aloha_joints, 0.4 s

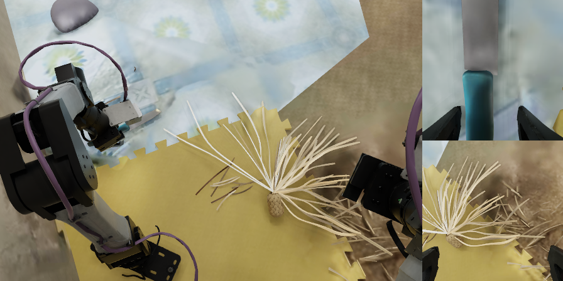R joints -14 74 91 -80 -6 -12, 270 -206 303, 46 -1 -89, 0 -100 1, 90. L joints 44 106 58 -41 10 81, 233 353 4, 12 -12 -99, -59 -81 3, 48. Camera 63 3 805, 30 14 -94, 41 -91 0
[0.775, 1.853, 1.004, -0.720, 0.167, 1.407, 0.54, -0.236, 1.287, 1.584, -1.395, -0.104, -0.208, 1.00]

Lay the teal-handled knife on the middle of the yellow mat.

[0.775, 1.854, 1.004, -0.719, 0.167, 1.407, 0.00, -0.236, 1.287, 1.584, -1.395, -0.104, -0.208, 1.00]
